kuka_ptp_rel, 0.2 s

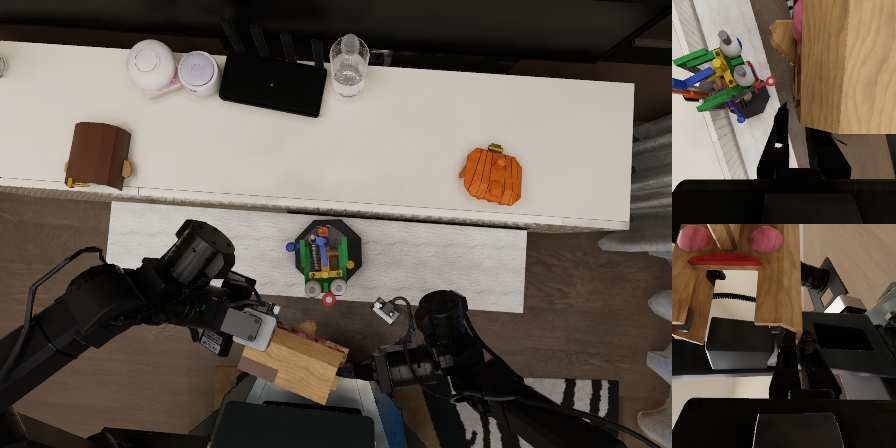R joints 33 86 -37 -10 66 38, 192 -58 227, -27 96 -10, -15 -14 -98, 4. L joints -43 96 -99 60 -19 64, 265 65 250, -25 -59 -77, -96 27 10, 17. Camera 384 -34 870, 5 1 -100, 8 -100 -1

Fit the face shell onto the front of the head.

R: GRIP(0.0)
L: PTP_REL {A1 0.05, A2 -0.36, A3 0.83, A4 -0.66, A5 -0.15, A6 -0.40}
L: GRIP(0.0)
